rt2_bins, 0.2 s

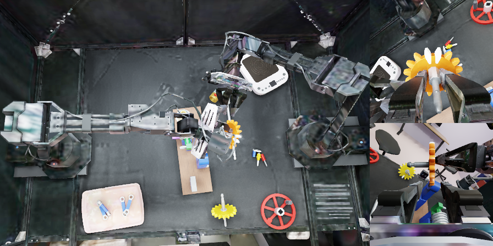R 68 -119 241, -96 18 -19, 3 79 61, 28. L -7 -106 262, -4 -79 -61, -86 34 -39, 15. Camera -158 24 1053, 23 -1 -97, -4 -100 0

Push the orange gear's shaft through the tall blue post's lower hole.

0 128 128 128 128 128 128 121 128 138 131 127 128 128 255
